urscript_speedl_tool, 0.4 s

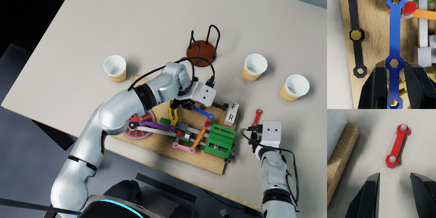R 289 896 236, 5 67 74, 100 -1 -6, 28. L 80 829 300, 32 94 -14, -41 0 -91, 17. Camera 944, 0 94 33, 100 0 0

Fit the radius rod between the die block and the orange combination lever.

speedl(in_tool([0.000, 0.000, 0.000, 0.00, 0.00, 0.00]), a=5) # right
rq_move(168) # right
speedl(in_tool([0.000, 0.001, 0.005, 0.00, 0.00, 0.01]), a=5) # left
rq_move(255) # left
